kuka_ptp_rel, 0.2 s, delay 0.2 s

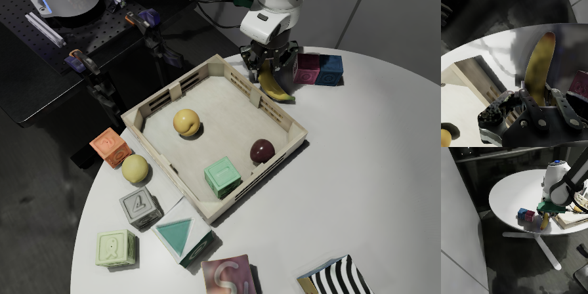R joints 16 35 3 -124 -3 158 62, 523 173 22, 0 0 -100, 65 76 0, 33. Camera 764 -264 571, -30 34 -89, 75 66 0

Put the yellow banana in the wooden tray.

PTP_REL {A1 -1.26, A2 -4.70, A3 0.67, A4 -1.13, A5 -0.02, A6 -3.71, A7 -2.06}
GRIP(0.3)
